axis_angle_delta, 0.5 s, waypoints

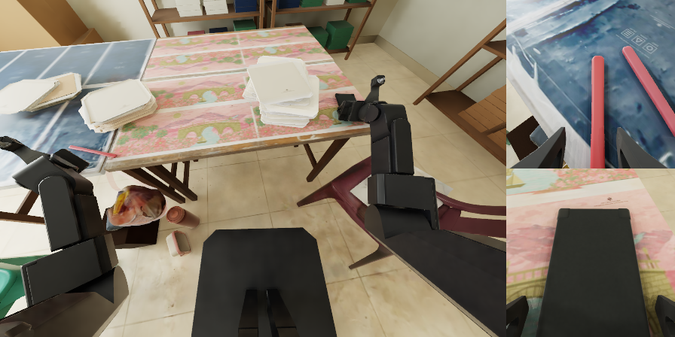R 690 -379 14, 83 -5 -56, -6 -100 -1, 99. L 452 615 24, 45 68 -58, 83 -56 -1, 39. Base. Camera 218 24 405, 48 0 -88, -2 -100 -1

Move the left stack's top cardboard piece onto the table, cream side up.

right position: -3.2 0.1 5.5; rotation: -0.16 0.92 0.37 1.6; gripper: 10.0
left position: 0.4 0.6 9.3; rotation: 0.57 0.59 -0.57 11.4; gripper: 7.5
base: 0.0 0.0 0.0
